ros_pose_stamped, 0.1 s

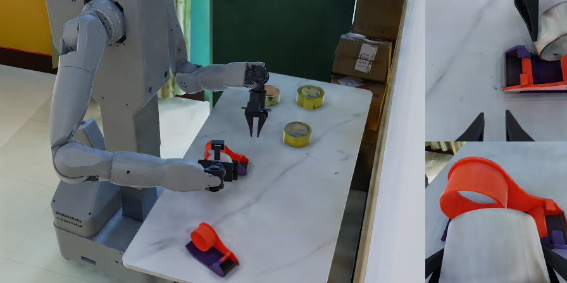R 461 -173 48, -30 82 -49, 94 35 2, 88. L 530 -20 106, 19 -62 -76, -97 -24 -5, 20. Base. Head 0 54. Camera 1114 -1631 1408, -33 71 -62, 91 42 0
right_pose: {position: {x: 0.4612, y: -0.1730, z: 0.0476}, orientation: {x: -0.490, y: -0.712, z: -0.293, w: 0.409}}
right_gripper: {position: 0.0880}
left_pose: {position: {x: 0.5298, y: -0.0198, z: 0.1061}, orientation: {x: 0.734, y: -0.585, z: 0.286, w: 0.193}}
left_gripper: {position: 0.0200}
base: {forward: 0.0000, left: 0.0000, turn_left: 0.000}
head: {pan: 0.000, tilt: 0.949}

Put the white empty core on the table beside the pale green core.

right_pose: {position: {x: 0.4614, y: -0.1737, z: 0.0472}, orientation: {x: -0.490, y: -0.711, z: -0.293, w: 0.409}}
right_gripper: {position: 0.0731}
left_gripper: {position: 0.0221}
